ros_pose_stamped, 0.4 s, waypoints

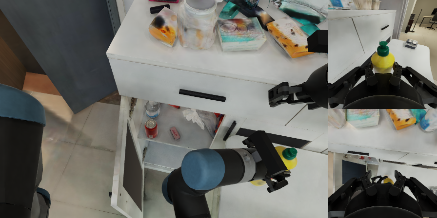R 470 -216 667, 37 4 -93, 13 -99 0, 74. L 405 -254 497, 40 -76 -50, -88 -47 0, 58. Camera 153 3 1044, 54 12 -84, 22 -98 0
right_pose: {position: {x: 0.4703, y: -0.2157, z: 0.6675}, orientation: {x: -0.980, y: -0.066, z: -0.188, w: 0.010}}
right_gripper: {position: 0.0742}
left_pose: {position: {x: 0.4055, y: -0.2542, z: 0.4972}, orientation: {x: 0.742, y: -0.449, z: 0.427, w: 0.256}}
left_gripper: {position: 0.0580}

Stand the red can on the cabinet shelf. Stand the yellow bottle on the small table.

right_pose: {position: {x: 0.4704, y: -0.2157, z: 0.6676}, orientation: {x: -0.980, y: -0.065, z: -0.187, w: 0.010}}
right_gripper: {position: 0.0745}
left_pose: {position: {x: 0.4054, y: -0.2544, z: 0.4794}, orientation: {x: 0.742, y: -0.449, z: 0.427, w: 0.256}}
left_gripper: {position: 0.0184}
